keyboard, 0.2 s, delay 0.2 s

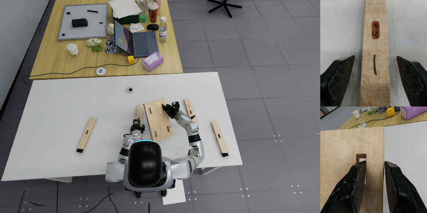R 37 940 492, -62 28 73, 77 40 50, 21. L -129 1069 415, -1 70 71, 100 -2 3, 53. Camera 1097, 1 89 46, 100 -1 0

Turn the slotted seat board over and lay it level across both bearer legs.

R> x21 L> d3 r22 s12 i3 e3 l7
